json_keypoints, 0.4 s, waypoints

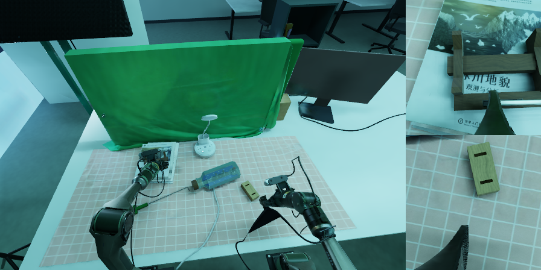R 229 -281 160, 41 8 -91, 19 -98 0, 99. L 480 260 104, 64 11 -76, 17 -98 0, 45. Camera -42 31 916, 66 -4 -75, -8 -100 -2
{"right": {"points": [180.4, -291.5, 268.9, 218.0, -223.2, 160.1, 240.9, -339.8, 159.6]}, "left": {"points": [403.1, 246.6, 196.0, 485.2, 227.8, 104.6, 473.9, 292.0, 104.4]}}

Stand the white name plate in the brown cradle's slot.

{"right": {"points": [180.4, -291.5, 268.9, 217.9, -222.7, 160.1, 241.0, -340.2, 159.6]}, "left": {"points": [404.6, 249.8, 184.3, 486.0, 236.2, 92.2, 473.5, 295.0, 92.1]}}
